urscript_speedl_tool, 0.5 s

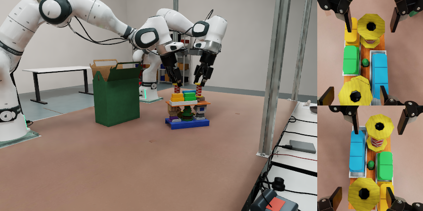R 98 175 1167, 33 94 9, 28 0 -96, 74. L 212 174 1175, -31 95 -9, -28 0 96, 75. Camera 397, 0 24 97, 100 0 0

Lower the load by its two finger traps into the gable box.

speedl(in_tool([0.000, 0.000, 0.000, 0.00, 0.00, 0.00]), a=5) # right
rq_move(229) # right
speedl(in_tool([-0.001, 0.000, -0.003, -0.01, 0.01, 0.00]), a=5) # left
rq_move(221) # left
